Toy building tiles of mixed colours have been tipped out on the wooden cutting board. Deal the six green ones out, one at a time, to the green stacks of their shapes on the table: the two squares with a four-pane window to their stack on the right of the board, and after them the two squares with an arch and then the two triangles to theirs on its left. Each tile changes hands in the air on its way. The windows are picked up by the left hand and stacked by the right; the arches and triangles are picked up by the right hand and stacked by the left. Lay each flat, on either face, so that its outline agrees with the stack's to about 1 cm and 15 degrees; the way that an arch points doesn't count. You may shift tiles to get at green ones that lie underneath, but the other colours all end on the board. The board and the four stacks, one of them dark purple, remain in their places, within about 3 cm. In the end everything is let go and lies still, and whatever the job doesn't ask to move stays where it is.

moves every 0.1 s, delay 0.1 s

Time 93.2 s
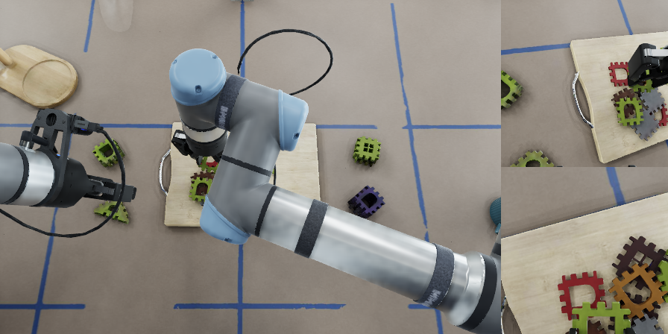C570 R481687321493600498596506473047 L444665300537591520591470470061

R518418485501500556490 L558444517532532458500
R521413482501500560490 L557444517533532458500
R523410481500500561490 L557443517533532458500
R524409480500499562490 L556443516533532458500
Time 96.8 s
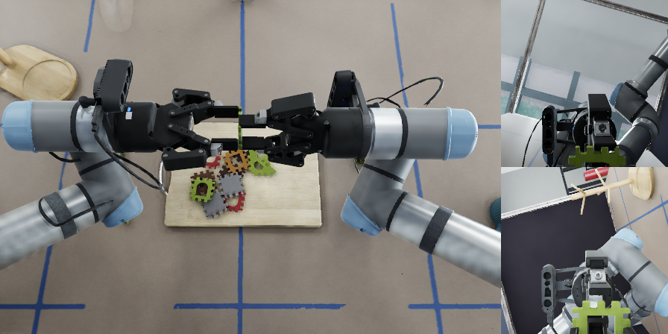C570 R496626310400500500500596474047 L497627312600500500500474403061

L502500499
L502501500500500500487
L501500500500500500487
L501500500500500500487
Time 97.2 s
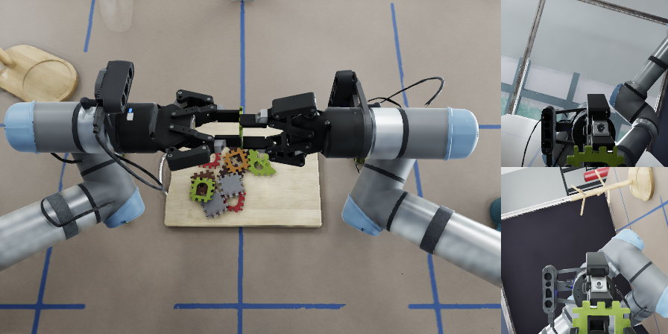C570 R496627310400500501500596474047 L497627312600499500500474403047

hold
R499499499500499500515
R499499499500499500515
R507501499500499499515 L490502500500500502490
R515503499501500498515 L478503500499500503490
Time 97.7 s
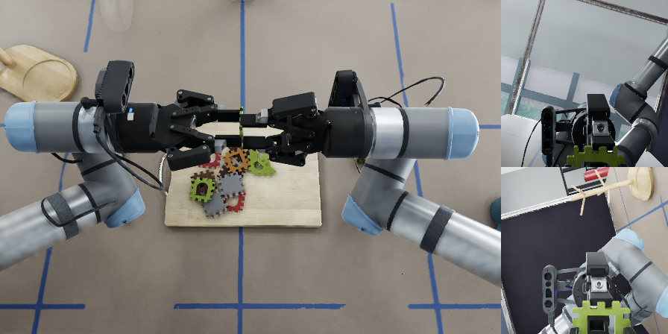C570 R496626310400500500500596474049 L498627312600499500500474403047

R512514498501500489512 L461514503498498511490
R508525496502500480500 L446523506496496518490
R494542493503499467500 L431539510494494530490
R483555491503498456500 L420551512492492540490
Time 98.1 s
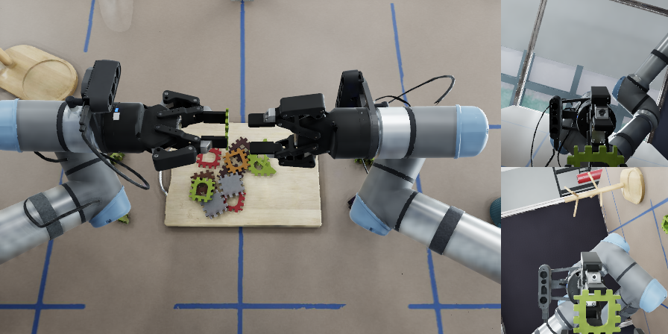C570 R498629310400507500507596475062 L490630312600507501503473404047

R474565489504498448500 L410561514490490547490
R470572488504498443500 L404567515489489552490
R468576485504497440500 L399570515488489554490
R467578484504497438500 L397571515488489556490
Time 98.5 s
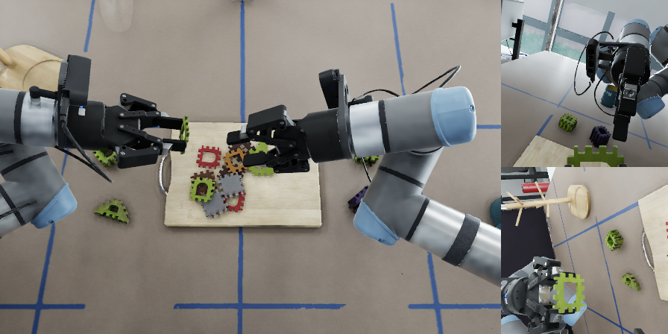C570 R494641309408539501538590477062 L474642316593537506518471406047

R465581483504497435500 L395570514488489556490
R464583482504497432500 L394570513487488556490
R464585481504497430500 L394569513487488556490
R464586479504496427500 L393569512487488556490
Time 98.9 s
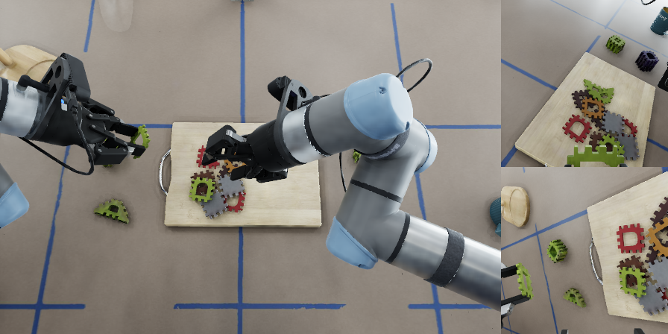C570 R485659307437577502575563480062 L447662321561579509543477412047

R468579479504496431500 L400563511488489553490
R472571479504496436500 L406558510489490549490
R480551481503496450500 L427543507491493538490
R487531485502496465500 L446531504494495528490
